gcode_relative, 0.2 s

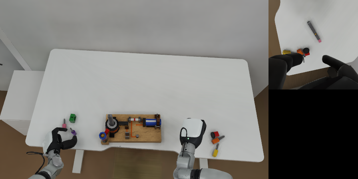R 311 -292 171, 31 -40 -87, 95 8 30, 36, tips -10 85 193, -12 139 196, -17 98 120, -37 101 116, -58 103 121. L 335 291 53, 56 -42 -71, 61 79 2, 47, tips -6 72 201, -4 134 206, 5 92 124, 26 97 121, 46 101 126. Camera -3 -30 1193, 45 0 -89, 0 -100 0

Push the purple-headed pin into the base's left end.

T1 G91 G1 X0.0 Y0.0 Z0.0 A0.0 B0.0 C0.0 S40.3
T2 G91 G1 X0.0 Y0.0 Z0.0 A0.0 B0.0 C0.0 S44.2
